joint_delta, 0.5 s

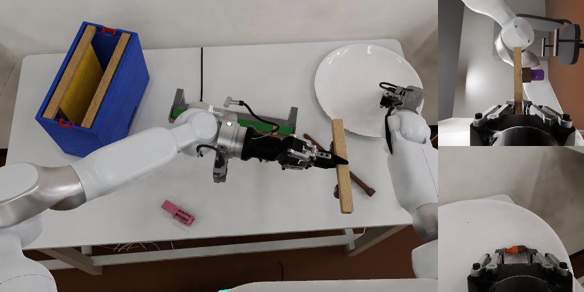R joints -20 62 -4 30 56 -13 12, 739 -504 17, 73 -29 -62, -36 -93 1, 37. L joints -5 -66 63 -79 40 -44 -26, 396 -213 338, -25 -97 0, -1 0 -100, 14. Camera 108 26 1081, 40 -1 -91, -2 -100 0

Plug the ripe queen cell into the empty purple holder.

R377414533745536460564463 L500500500500500500500486
